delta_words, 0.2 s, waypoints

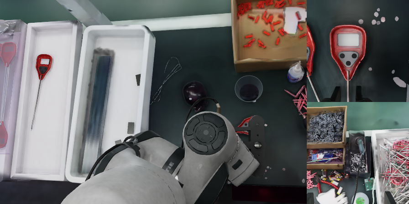R 423 582 77, 2 87 49, 100 2 -6, 89. L -76 971 82, 0 100 0, -4 0 -100, 24. Camera 985, -25 95 21, 97 25 0

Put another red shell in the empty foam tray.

L right 0 tipaway 0 open 1
